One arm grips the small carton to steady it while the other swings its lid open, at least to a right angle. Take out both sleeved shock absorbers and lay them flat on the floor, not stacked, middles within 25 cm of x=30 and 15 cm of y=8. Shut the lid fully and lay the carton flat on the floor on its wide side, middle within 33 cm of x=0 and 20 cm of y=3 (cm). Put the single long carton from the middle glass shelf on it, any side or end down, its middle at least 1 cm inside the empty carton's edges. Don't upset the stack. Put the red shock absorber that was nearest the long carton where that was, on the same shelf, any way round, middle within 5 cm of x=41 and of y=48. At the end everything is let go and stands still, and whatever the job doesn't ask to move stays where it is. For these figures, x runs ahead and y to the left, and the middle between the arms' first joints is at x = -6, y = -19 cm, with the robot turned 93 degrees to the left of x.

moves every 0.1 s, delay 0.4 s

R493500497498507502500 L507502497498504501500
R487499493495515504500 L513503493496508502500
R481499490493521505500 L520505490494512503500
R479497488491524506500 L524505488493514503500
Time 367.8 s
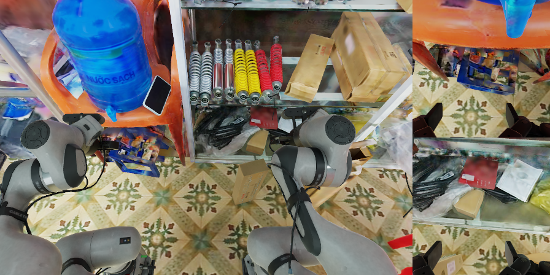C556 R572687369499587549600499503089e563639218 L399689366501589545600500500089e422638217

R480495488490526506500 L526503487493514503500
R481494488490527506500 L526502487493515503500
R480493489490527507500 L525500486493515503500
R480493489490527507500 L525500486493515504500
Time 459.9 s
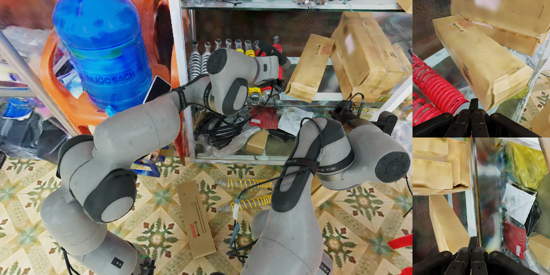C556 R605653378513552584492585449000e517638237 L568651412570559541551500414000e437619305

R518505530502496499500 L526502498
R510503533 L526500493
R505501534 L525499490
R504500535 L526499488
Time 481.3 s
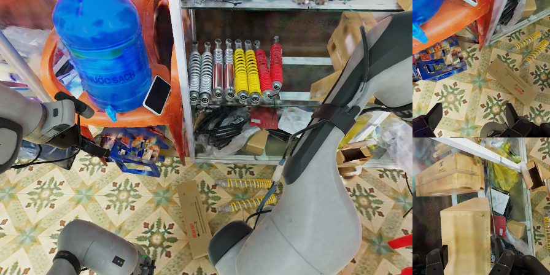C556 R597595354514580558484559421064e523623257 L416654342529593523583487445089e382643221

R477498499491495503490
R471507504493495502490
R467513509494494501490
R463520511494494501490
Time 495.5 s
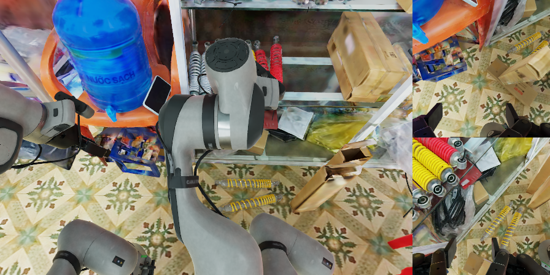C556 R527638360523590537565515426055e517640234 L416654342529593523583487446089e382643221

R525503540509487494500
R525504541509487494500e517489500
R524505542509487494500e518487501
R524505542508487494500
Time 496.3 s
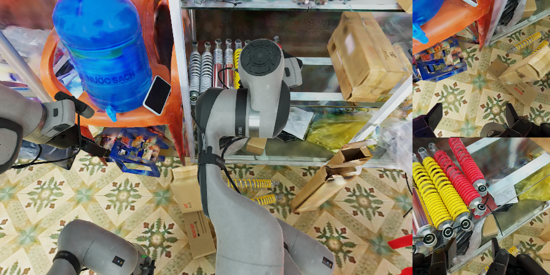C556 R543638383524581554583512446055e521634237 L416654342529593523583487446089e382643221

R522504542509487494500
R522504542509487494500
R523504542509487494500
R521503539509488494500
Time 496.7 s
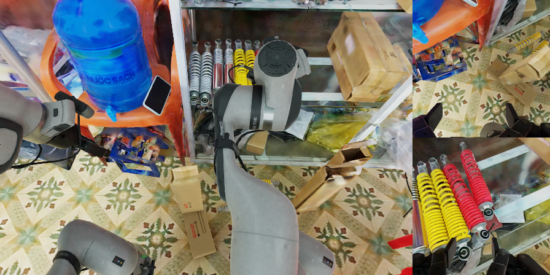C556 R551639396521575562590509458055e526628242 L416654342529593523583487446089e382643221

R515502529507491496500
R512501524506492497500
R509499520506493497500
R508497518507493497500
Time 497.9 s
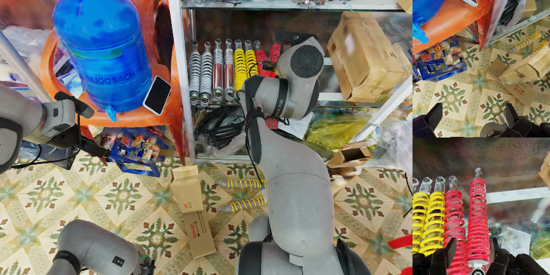C556 R564642420514566574598500482055e538618255 L416654342529593523583487446089e382643221

R502494505505498500500
R501494504504498500500
R500494502504499500500
R499493501504499501500
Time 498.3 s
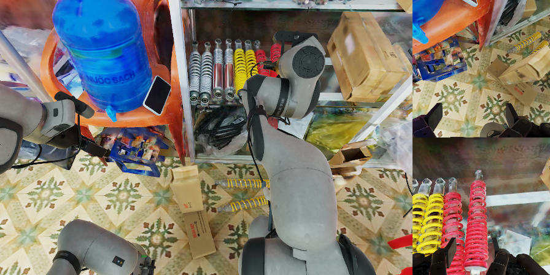C556 R565642422513565575599499483055e539617257 L416654342529593523583487446089e382643221

R499492501504499501500
R499493501504499501500
R499493501504500501500
R499493501504500501500
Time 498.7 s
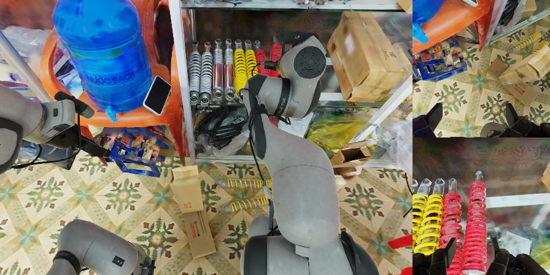C556 R565643423513564575599499484055e540616257 L416654342529593523583487446089e382643221

R499493501504500501500
R499493501504500501500
R499493501504500501500
R499493500504500501500
R499495500503500501500
R499497499
R500499498
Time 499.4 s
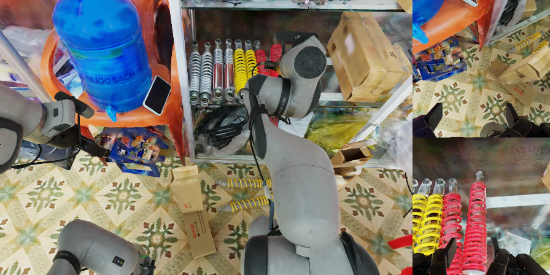C556 R565642423513564576599499485055e540616257 L416654342529593523583487446089e382643221

R500499498
R500499498
hold
R499499498
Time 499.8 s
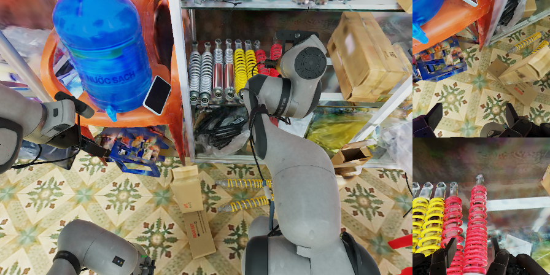C556 R565641423512563577599499485055e540616257 L416654342529593523583487446089e382643221

hold
R499501498
R500501498
R500501498
R500501498
R500501498
R500501498
R502506512
R504511526
R505513532
R506515542
R508513548
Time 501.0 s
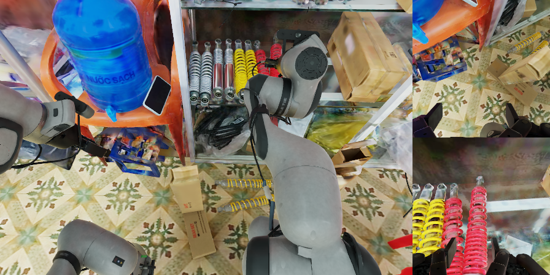C556 R565640423512562578599499485055e541616258 L416654342529593523583487446089e382643221

R508508546
R509510546
R508511546
R507516542
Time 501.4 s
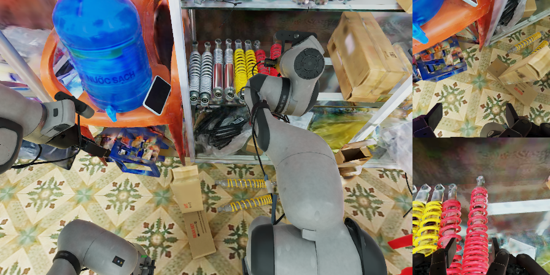C556 R566646432511562578599500486055e543614265 L416654342529593523583487446089e382643221

R505520538
R504521529
R503520521
R502517513
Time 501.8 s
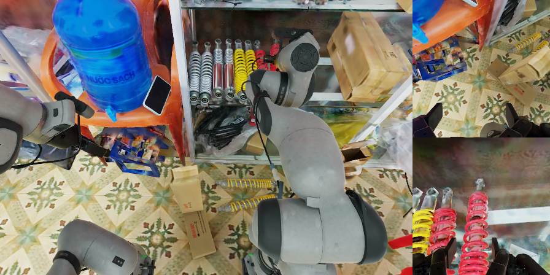C556 R568651443511562578599499486055e547612276 L416654342529593523583487446089e382643221

R502515508
R502509504
R501508501
R501508500
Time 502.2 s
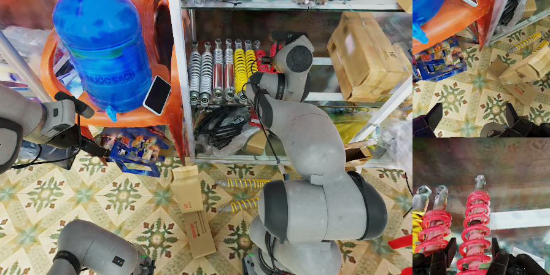C556 R569658449511562578599500486055e550612284 L416654342529593523583487446089e382643221

R501508500
R501508500498501500460
R502509500498501500460
R502509500498501500460
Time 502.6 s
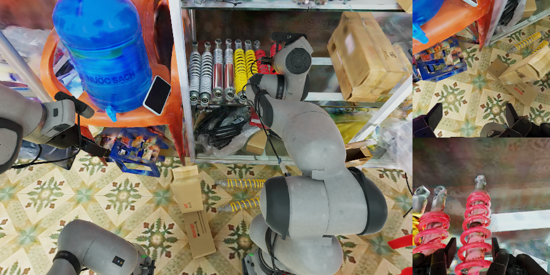C556 R569659451511561578599500486055e551612285 L416654342529593523583487446089e382643221

R502510500498501500460
R502510499498501500460
R502510499498501500460
R504497497498501500460
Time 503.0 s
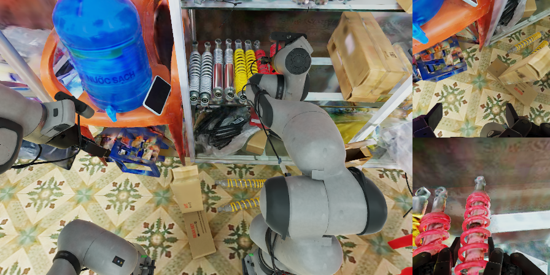C556 R569658451511561579599500486040e551612285 L416654342529593523583487446089e382643221

R507484495
R512472492
R516460489
R528458487499499500490
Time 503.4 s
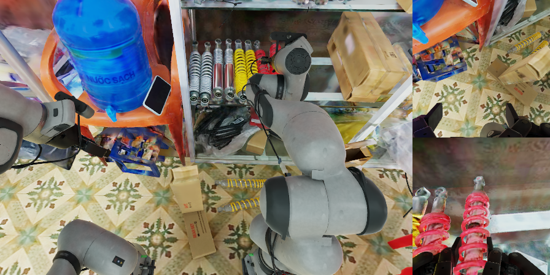C556 R569658451511561579599500486040e551612285 L416654342529593523583487446089e382643221

R537459487500497499490
R530463490501497499490
R533469492502496499490
R533472492502495499490
R532474493502495500490
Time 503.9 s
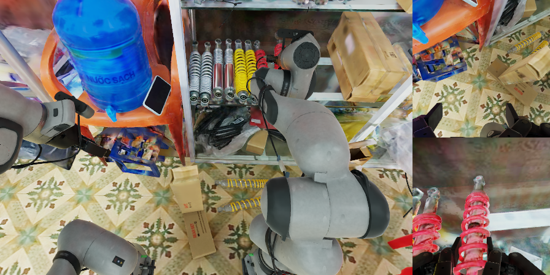C556 R576655448510564576599501486040e552611284 L416654342529593523583487446089e382643221

R536474493502495500490
R538473494503494500490
R535473497503494500490
R534476498503494499490
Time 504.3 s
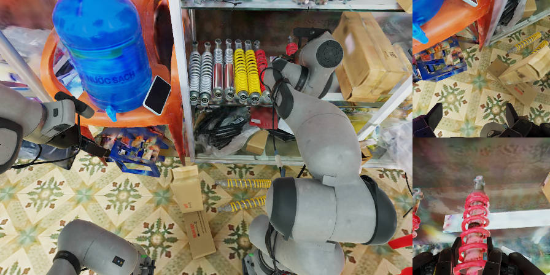C556 R588654445509564576599500488040e554611282 L416654342529593523583487446089e382643221

R531480500503494500490
R520480503503495500490
R510487504503496500490
R500491506503497500490
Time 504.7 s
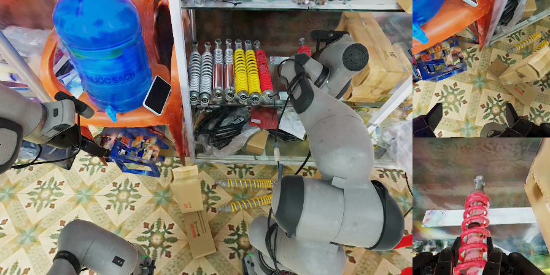C556 R601654442506564576600500492040e557611282 L416654342529593523583487446089e382643221

R495490506504497500490
R495491504504498500490
R496494502504498499490
R497496501503499499490
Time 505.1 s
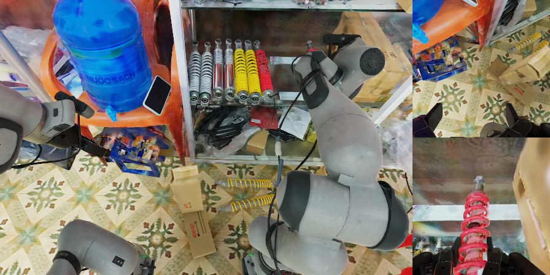C556 R608657441504565576600500494040e559611283 L416654342529593523583487446089e382643221

R498495501503499499490
R498497500
R498500500
R498503499
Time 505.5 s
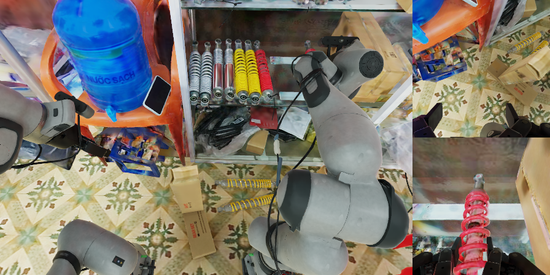C556 R607658441503564577600500495040e559611284 L416654342529593523583487446089e382643221

R498506499
R498507498
R497507498
R497507497
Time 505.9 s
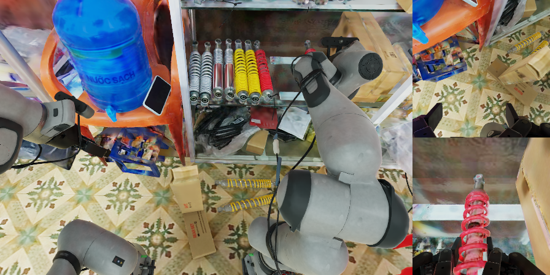C556 R607658441503563578600500495040e559611284 L416654342529593523583487446089e382643221

R497507497
R497507497
R497507497
R497507497
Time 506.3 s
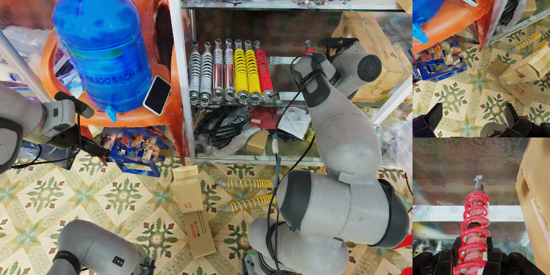C556 R607658442504562579600500495040e559611284 L416654342529593523583487446089e382643221

R497507497
R497507497
R497507497
R497507497
R497507497
R497507497
R497506497499499500520
R497506496499499500520
R497506496499499500520
R498504497500499500514
R496489487500499500505
R495475478
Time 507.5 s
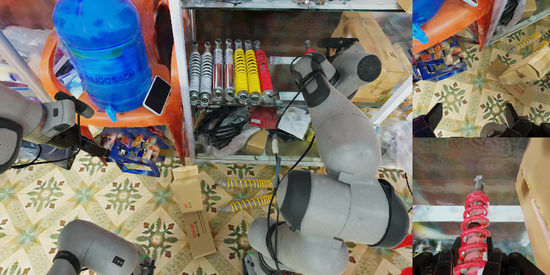C556 R607659442504562578600500495046e559611284 L416654342529593523583487446089e382643221

R493464464
R490459452
R489465443
R489475438
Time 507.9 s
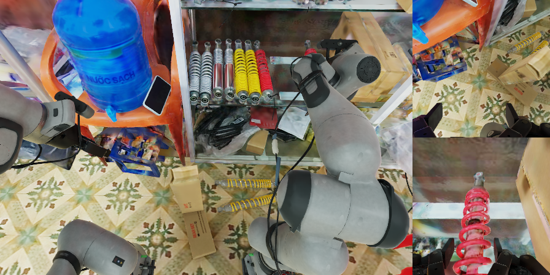C556 R607658441504562579600500495060e558611281 L416654342529593523583487446089e382643221

R490485442497500501500
R490491443497500501500
R491493447496501501500
R492494452496501500500
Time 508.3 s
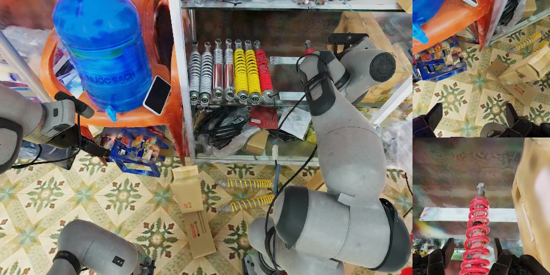C556 R605646430503560580600500497060e554612272 L416654342529593523583487446089e382643221

R492495457496501500500
R494498468497501501500
R494493466497501501500
R494487461497501501500
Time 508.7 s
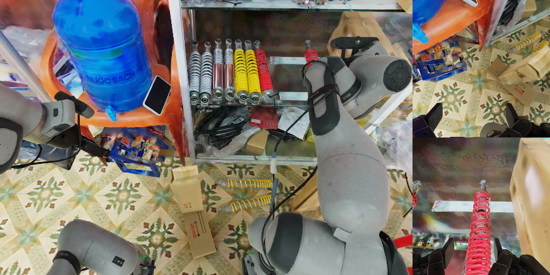C556 R604642417503560580600500497060e550614261 L416654342529593523583487446089e382643221

R495489467497501501500
R495493474497501500500
R496499482496501500500
R497504488496501501500
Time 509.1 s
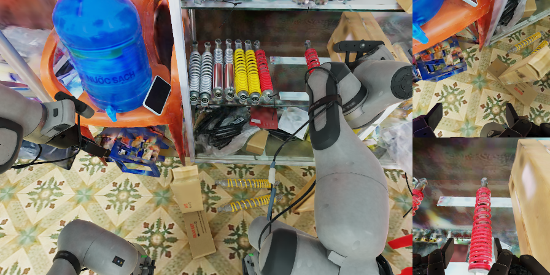C556 R603639410502560580600500497060e546616254 L416654342529593523583487446089e382643221

R499505491496501501500
R499505491496501501500
R499504492496501501500
R499503492497501501500
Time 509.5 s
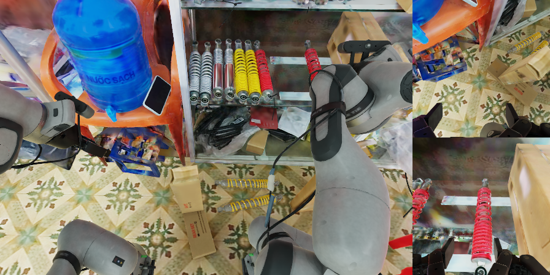C556 R602636406502560580600500497060e545618250 L416654342529593523583487446089e382643221

R500503492497502500500
R500503492497502500500
R500502492497502500500
R500502492497502500500
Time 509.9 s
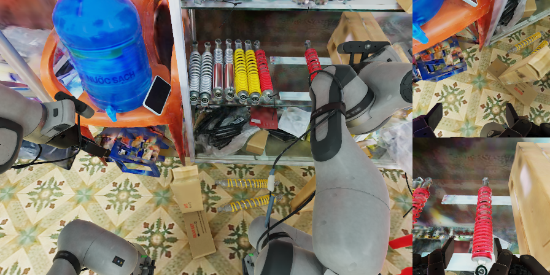C556 R602636406502560580600500497060e545618250 L416654342529593523583487446089e382643221

R499502492497502500500
R499502492497501500500
R499502492497501500500
R499502492497501500500
R499502492497501500500
R499502492497501500500
R499501493497501501500
R499500494
R499499497
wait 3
